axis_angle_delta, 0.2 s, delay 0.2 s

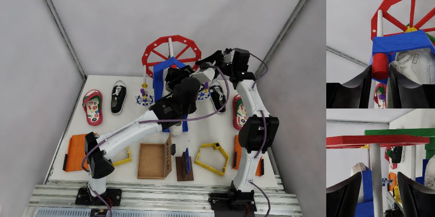R 554 -142 314, 60 76 -25, -1 -31 -95, 60. L 385 -5 439, 100 7 1, 6 -67 -74, 26. Camera -127 33 931, 57 0 -82, 3 -100 3

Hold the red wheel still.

right position: 0.0 0.0 0.0; rotation: 0.14 0.38 -0.91 0.2; gripper: 2.0
left position: 0.1 -0.2 -0.1; rotation: -0.75 -0.03 -0.66 1.3; gripper: 0.0
